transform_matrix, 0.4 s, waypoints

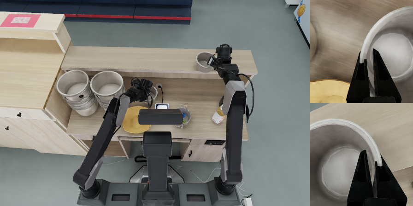R 614 -357 331, 80 -12 -59, -30 -93 -21, 8. L 542 100 103, 57 10 -81, 29 -95 9, 5. Camera -154 16 1130, 52 -1 -85, -2 -100 0
right matrix: 0.523 -0.300 0.798 0.614 -0.344 -0.931 -0.124 -0.357 0.780 -0.209 -0.590 0.331; gripper: 0.008
left matrix: 0.765 0.294 0.572 0.542 0.290 -0.952 0.101 0.100 0.575 0.088 -0.814 0.103; gripper: 0.005

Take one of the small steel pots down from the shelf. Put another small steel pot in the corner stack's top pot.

right matrix: 0.533 -0.161 0.831 0.560 -0.252 -0.968 -0.026 -0.276 0.808 -0.195 -0.556 0.340; gripper: 0.000
left matrix: 0.705 0.328 0.629 0.514 0.345 -0.933 0.099 0.120 0.619 0.147 -0.771 0.264; gripper: 0.000
